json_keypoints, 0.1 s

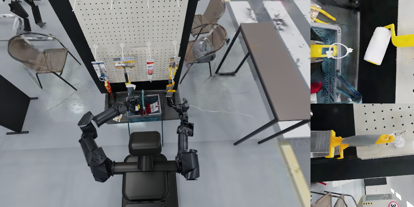R 606 -259 215, 98 22 -1, 21 -97 -11, 107. L 589 117 225, 63 5 -77, 8 -100 1, 21. Camera -114 -36 1505, 46 -2 -89, -3 -100 1
{"right": {"points": [488.4, -284.7, 215.6, 592.0, -197.4, 221.5, 619.1, -320.3, 208.0]}, "left": {"points": [512.7, 111.5, 318.3, 590.2, 96.5, 225.6, 586.8, 137.7, 225.4]}}

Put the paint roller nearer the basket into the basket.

{"left": {"points": [514.8, 110.5, 266.2, 581.1, 106.0, 165.7, 579.5, 125.9, 165.7]}}
